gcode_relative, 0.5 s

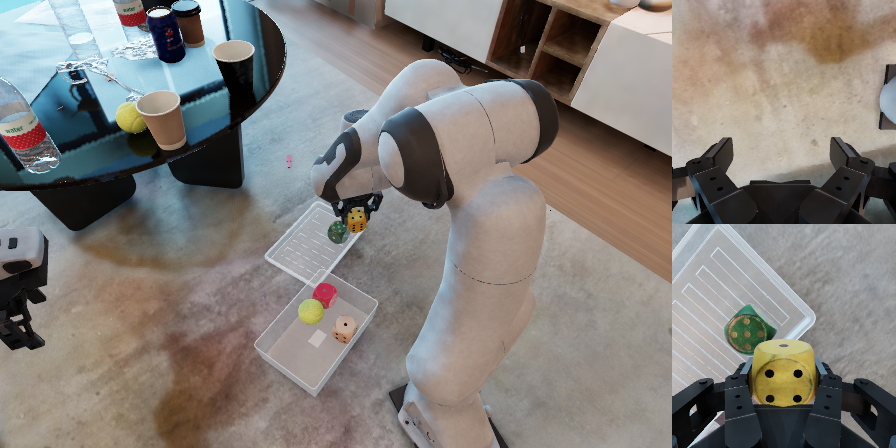R 477 -357 105, 0 -1 -100, -22 -98 1, 46. L 326 322 306, -1 0 -100, -100 2 1, 85. Camera -200 -7 973, 60 -26 -76, -40 -92 0

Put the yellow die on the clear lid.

T1 G91 G1 X41.7 Y34.3 Z0.4 A0.0 B0.1 C20.3 S6.1
